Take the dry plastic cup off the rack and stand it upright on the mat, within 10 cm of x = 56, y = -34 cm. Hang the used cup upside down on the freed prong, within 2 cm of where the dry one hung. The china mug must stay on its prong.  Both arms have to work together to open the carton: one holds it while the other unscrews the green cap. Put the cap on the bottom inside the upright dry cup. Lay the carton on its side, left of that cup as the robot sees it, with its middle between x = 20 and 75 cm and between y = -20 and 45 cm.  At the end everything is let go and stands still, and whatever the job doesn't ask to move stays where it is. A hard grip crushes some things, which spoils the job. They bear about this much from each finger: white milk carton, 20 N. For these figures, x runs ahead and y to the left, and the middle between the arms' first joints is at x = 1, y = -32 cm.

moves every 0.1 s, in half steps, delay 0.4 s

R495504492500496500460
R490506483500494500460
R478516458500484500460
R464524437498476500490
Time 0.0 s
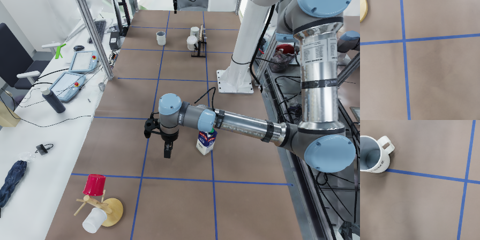C555 R488704699499600504492496600087 L489699348495600497510504599088

R445536402498464498464
R430546374496454498479
R416556347496444498489
R406564330496438498489
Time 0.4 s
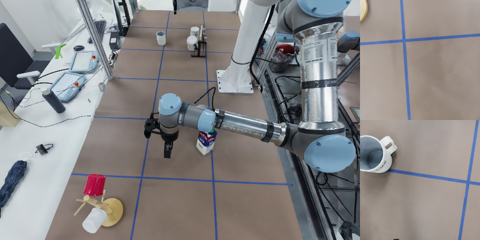C555 R487705697499600503490496599065 L489699348495600497510504599088

R404566324496436498500
R404568322496436496500
R420576348498446498500
R437584377498456498500
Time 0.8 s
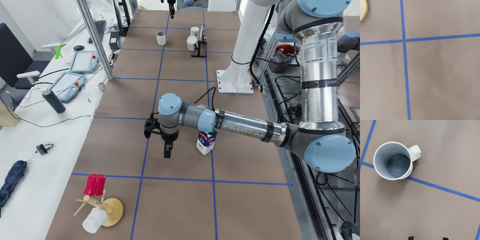C555 R478711681499600502469498595036 L489699348495600497510504599088

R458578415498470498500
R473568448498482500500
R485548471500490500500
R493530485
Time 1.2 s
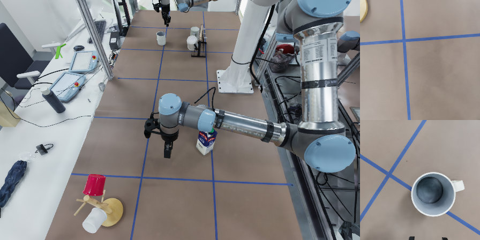C555 R468719663500600500449500586036 L489699348495600497510504599088

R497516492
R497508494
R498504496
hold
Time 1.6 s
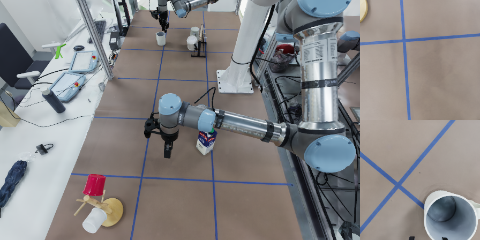C555 R464727656500600500441500581036 L489699348495600497510504599088

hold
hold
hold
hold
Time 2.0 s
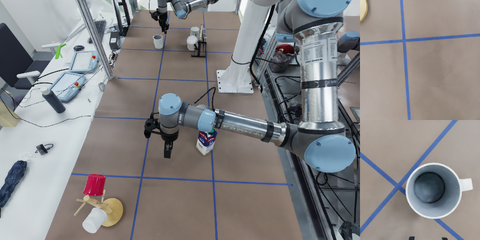C555 R464728655500600500440500580036 L489699348495600497510504599088

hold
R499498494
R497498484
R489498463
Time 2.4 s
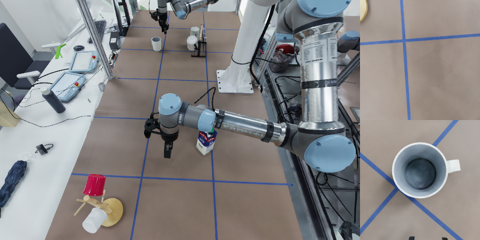C555 R463729655500600500440500580036 L489699348495600497510504599088

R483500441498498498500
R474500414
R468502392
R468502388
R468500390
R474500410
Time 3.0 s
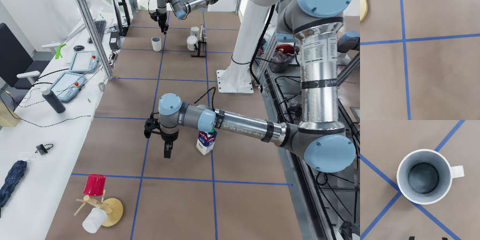C555 R462728651500600500440500580036 L489699348495600497510504599088

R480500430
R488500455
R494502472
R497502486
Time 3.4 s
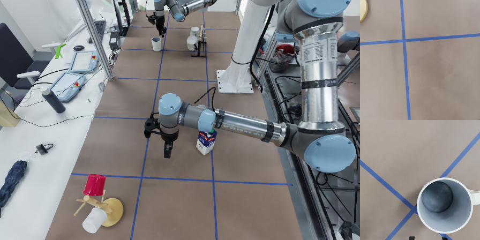C555 R458728638501600499439501580036 L489699348495600497510504599088

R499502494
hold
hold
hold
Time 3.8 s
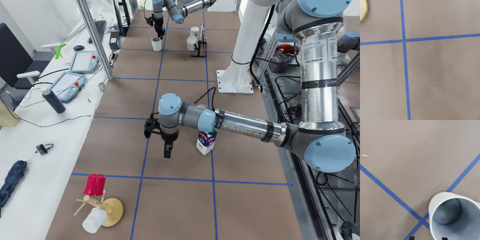C555 R457728631501600499439501579036 L489699348495600497510504599088

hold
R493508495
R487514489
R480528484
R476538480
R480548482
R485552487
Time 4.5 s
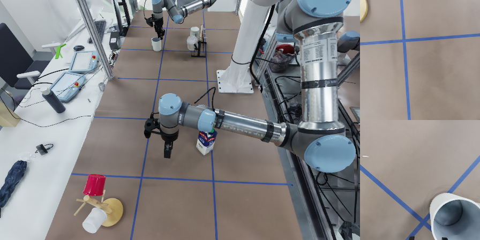C555 R456729631501600499439501580036 L489699348495600497510504599088

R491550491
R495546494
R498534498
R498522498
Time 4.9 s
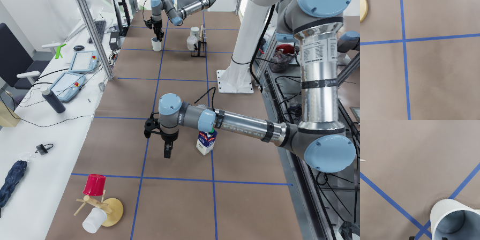C555 R454733629501600499440501580036 L489699348495600497510504599088

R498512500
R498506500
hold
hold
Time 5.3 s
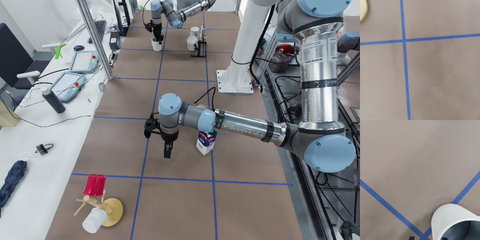C555 R453738628501600499440501580036 L489699348495600497510504599088

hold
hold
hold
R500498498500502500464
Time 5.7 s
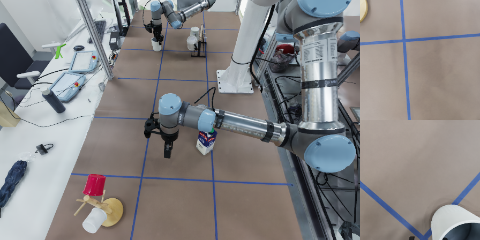C555 R453740628501600499439501580036 L489699348495600497510504599088

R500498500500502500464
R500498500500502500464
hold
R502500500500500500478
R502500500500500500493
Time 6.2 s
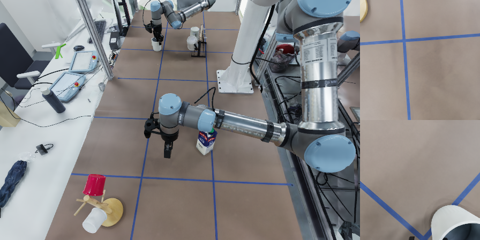C555 R453740628501600499440501580036 L489699348495600497510504599088

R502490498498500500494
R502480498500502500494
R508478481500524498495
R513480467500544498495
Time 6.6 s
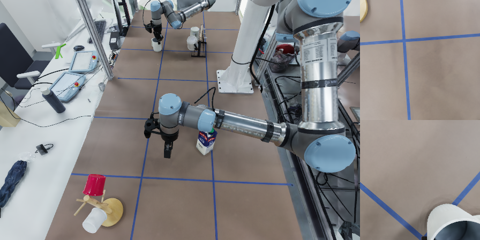C555 R453740628501600499440501580006 L489699348495600497510504599088

R521484440500576498495
R527488415500602500495
R535494396502626500495
R538496390502642498495
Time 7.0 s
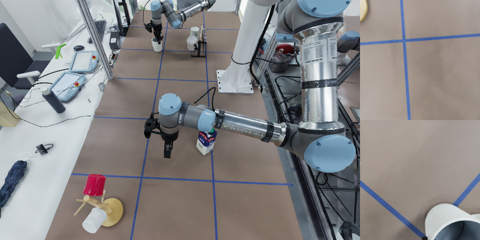C555 R454738627501600499442502582005 L489699348495600497510504599088

R537498396502642498495
R536498406502636498495
R529502425500612500495
R525506442500590500495
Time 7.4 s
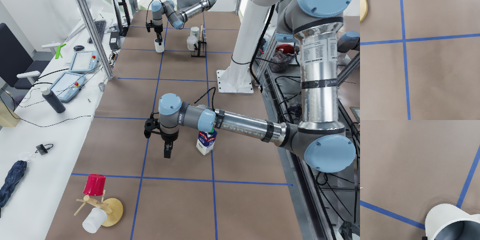C555 R456736618501600499478502597005 L489699348495600497510504599088

R517514460500560500495
R510520475500538500495
R505518486500522500495
R501514492500510500495
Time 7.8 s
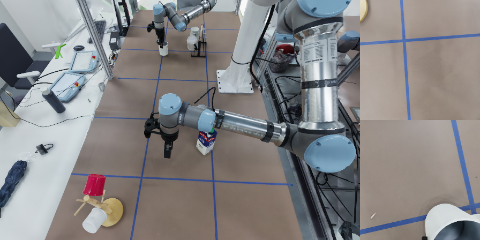C555 R461736607501600499533501594005 L489699348495600497510504599088

R500510496
R500506498
R500504498
hold
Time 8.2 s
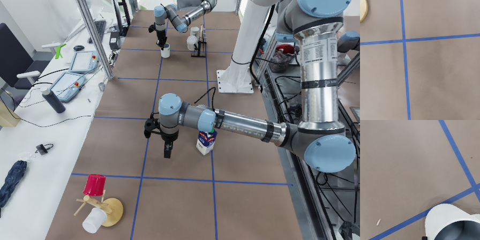C555 R463738603501600498552501586005 L489699348495600497510504599088

hold
hold
hold
R500500500500500500530
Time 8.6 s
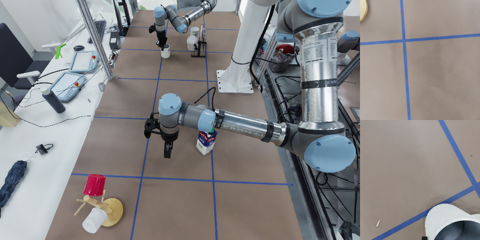C555 R463739603501600498553501585005 L489699348495600497510504599088

R500500500500502500530
R500500500500500500530
R500500500500500500530
R500500502500500500518
hold
R500488502
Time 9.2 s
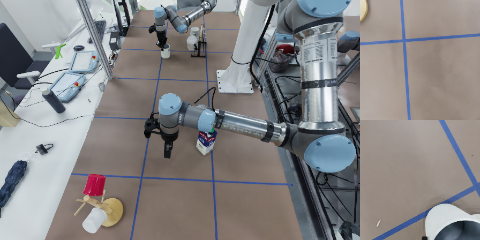C555 R463739603501600498553501585011 L489699348495600497510504599088

R500478502
R502446504
R503416508500500498500
R529408538495494484540
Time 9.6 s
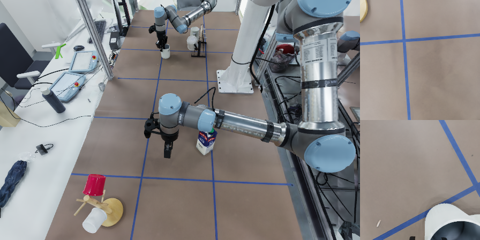C555 R463739603501600498553501585035 L489699348495600497510504599088

R556408567489488469540
R592420604484478451540
R618428632478472438540
R634436647474470430538
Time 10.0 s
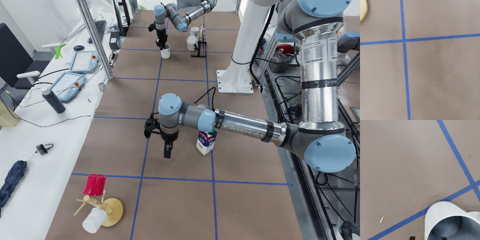C555 R463734603501600498553501585035 L489699348495600497510504599088

R642438656471468426523
R642440656469470426512
R640442652469472426512
R636444649470472428500
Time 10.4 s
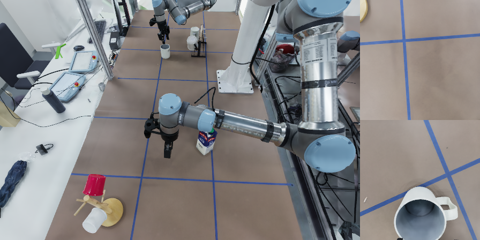C555 R475723616523597494543495590076 L489699348495600497510504599088

R634446647472474430500
R618448628474476438500
R606452613477478444500
R582462587482484457500
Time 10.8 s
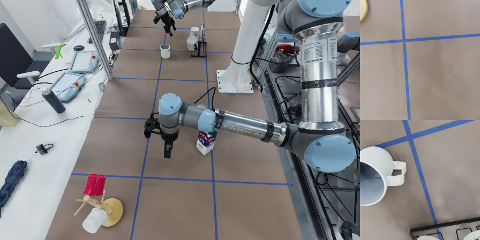C555 R490718633550586489530494595087 L489699348495600497510504599088

R560470565487488467500
R538480543490492479500
R522486526495496488500
R511492513497498494500
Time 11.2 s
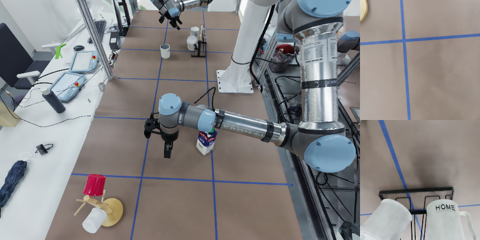C555 R505712649572568488518498598087 L489699348495600497510504599088

R505494508
R500496504
R500498504
hold
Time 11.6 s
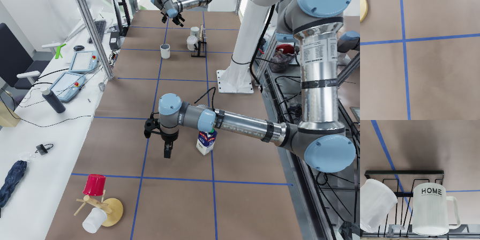C555 R511710655580559488514500599087 L489699348495600497510504599088

hold
hold
hold
hold
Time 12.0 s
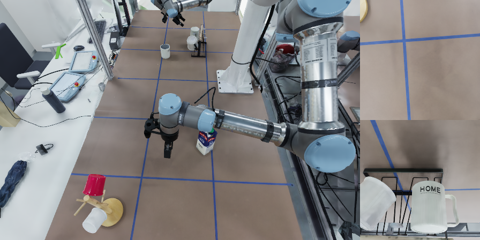C555 R511709656580559489514500599087 L489699348495600497510504599088

R504508500500500496500
R508514497499500490500
R522536496496500478500
R531554491495500466500
R545578490494500450500
R557596489491500439500
R561596487491500439500
R565590486491500443500
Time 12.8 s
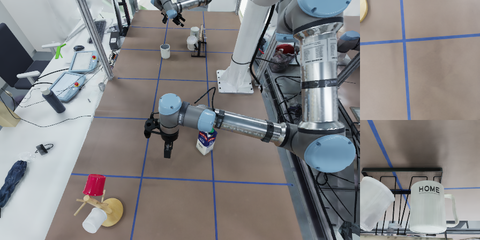C555 R512712656583554488515500599087 L489699348495600497510504599088

R565572486494500454500
R565558486495500464500
R563542488496500476500
R559532489498498482500
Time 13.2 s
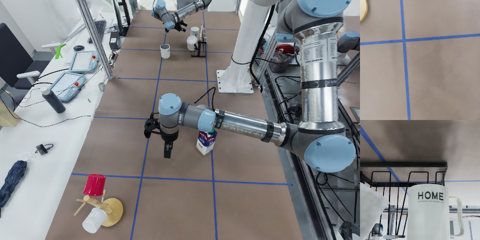C555 R518723655594532486515500599087 L489699348495600497510504599088

R555522489499498490500
R553518489499500494500
R553514491
R551510491
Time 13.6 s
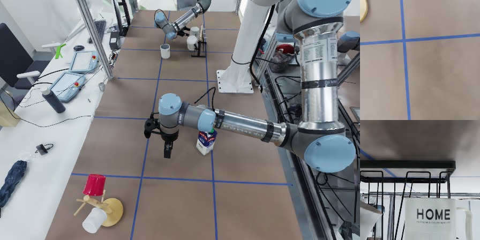C555 R525729654597519485515500599087 L489699348495600497510504599088

R545508492
R539508492
R528506494
R518504494
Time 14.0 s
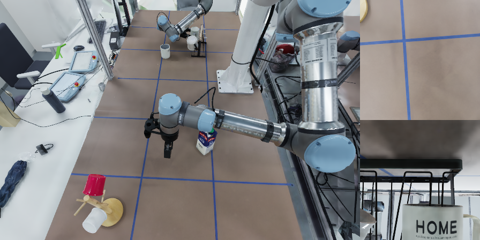C555 R532731653598516485515500599087 L489699348495600497510504599088

R510502497
R506502497
R504502498
hold
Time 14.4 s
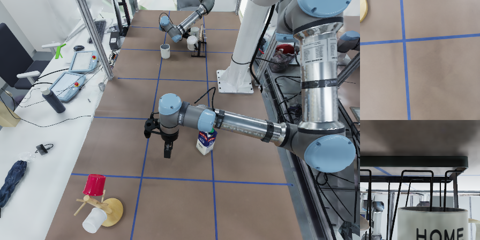C555 R536732653598516485515500599087 L489699348495600497510504599088

hold
hold
hold
hold
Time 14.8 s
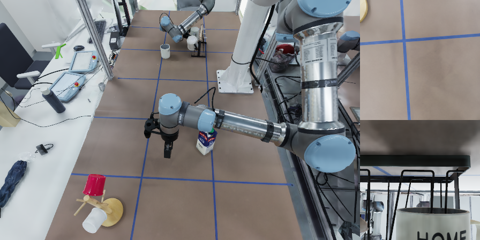C555 R537732652598516485515500599087 L489699348495600497510504599088

R488498501
R480496502
R462492505
R447488509
R437480510501500508500
R433474510501500514500
R427456511505500532500
R421440511506500548500
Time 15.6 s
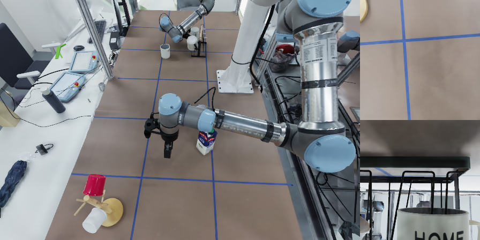C555 R535732652598516485515500599087 L489699348495600497510504599088

R415418514507500558500
R413400516508500564500
R419396513507500560500
R427396513507500554500
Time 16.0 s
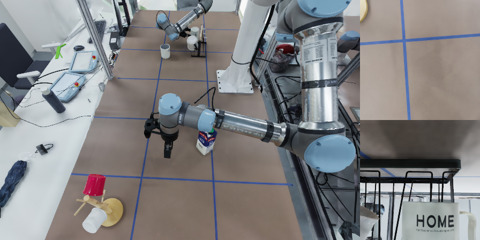C555 R527729653597521486515500599087 L489699348495600497510504599088

R445416511506502542500
R457434508505502530500
R472456506504502520500
R484474505501500512500
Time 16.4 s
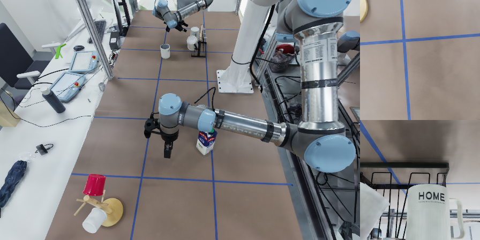C555 R517719655589545487514501599087 L489699348495600497510504599088

R490486505501500506500
R496492504
R496496502
R498496502
